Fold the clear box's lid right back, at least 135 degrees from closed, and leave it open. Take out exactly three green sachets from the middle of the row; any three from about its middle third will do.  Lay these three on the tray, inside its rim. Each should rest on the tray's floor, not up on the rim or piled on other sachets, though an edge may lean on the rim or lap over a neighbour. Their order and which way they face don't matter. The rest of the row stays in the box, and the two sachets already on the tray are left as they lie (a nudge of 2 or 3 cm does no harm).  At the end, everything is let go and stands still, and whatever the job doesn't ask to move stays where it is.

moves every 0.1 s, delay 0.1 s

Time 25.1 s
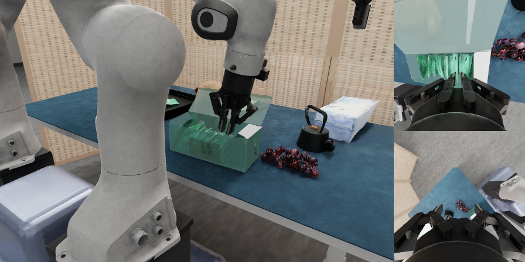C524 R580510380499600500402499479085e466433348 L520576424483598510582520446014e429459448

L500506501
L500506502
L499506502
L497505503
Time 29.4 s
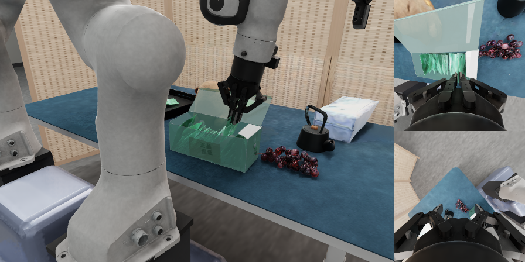C524 R580510380499600500402499479085e466433348 L525566421482598512581521446005e429458444

L480473508503502505495
L472482512502502505495
L474486511502501503495
L478490508501500503495
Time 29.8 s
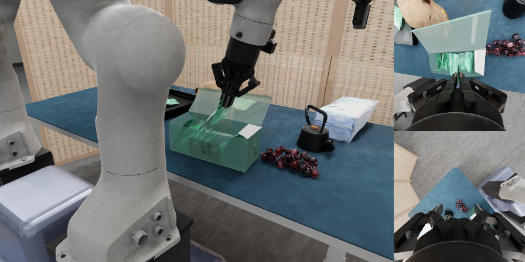C524 R580510380499600500402499479085e466433348 L518557424477596516579528445005e425454442

L487493504
L489494503500501502495
L488494505
L486493504501501501495
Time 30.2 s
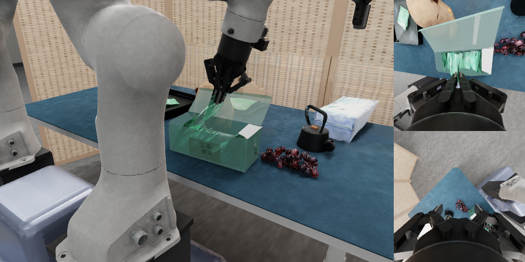C524 R580510380499600500402499479085e466433348 L514555426474595517578531445005e421451442

L489492503501500501495
L491495503
L491495503501500502495
L490494504
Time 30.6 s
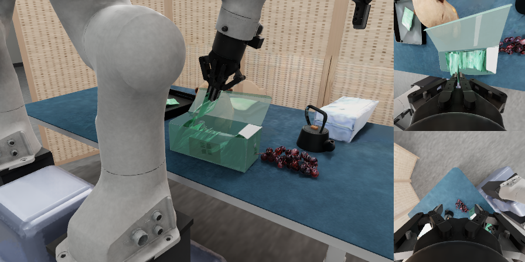C524 R580510380499600500402499479085e466433348 L510554427474595519577532445005e419449442

L490493503
L493495502
L496497501
L498498499
